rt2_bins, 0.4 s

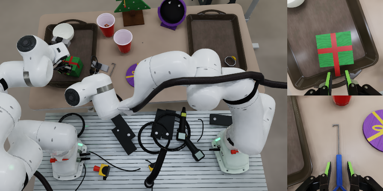R 296 204 29, 53 -22 -82, -37 -93 1, 42. L 338 390 100, 17 -5 -98, -29 -96 0, 32. Camera -223 25 1105, 38 -1 -93, -6 -100 -1

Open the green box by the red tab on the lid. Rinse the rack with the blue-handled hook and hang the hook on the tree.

0 133 126 121 128 128 128 132 130 128 119 128 128 128 161
